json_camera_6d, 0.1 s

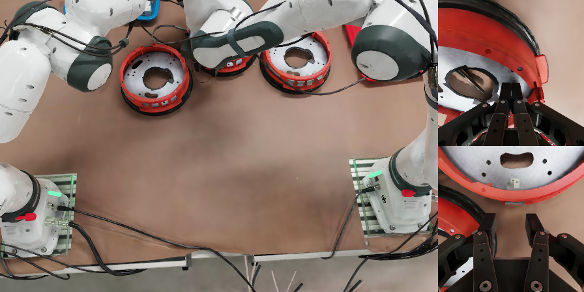R -41 -243 1178, 1 34 94, 93 34 -13, 42. L 31 -417 1255, 40 39 83, 26 -92 30, 0. Camera 1085, 0 -34 -94
{"right": {"position": [-0.041, -0.243, 1.178], "rotation": [0.362, -0.878, 0.314, 0.932, 0.339, -0.127], "gripper": 0.042}, "left": {"position": [0.031, -0.417, 1.255], "rotation": [-0.879, -0.099, 0.466, 0.265, -0.915, 0.304], "gripper": 0.000}}

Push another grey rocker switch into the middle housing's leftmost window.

{"right": {"position": [-0.036, -0.242, 1.175], "rotation": [0.374, -0.873, 0.312, 0.928, 0.350, -0.131], "gripper": 0.038}, "left": {"position": [0.024, -0.399, 1.278], "rotation": [-0.879, -0.101, 0.465, 0.276, -0.904, 0.325], "gripper": 0.000}}
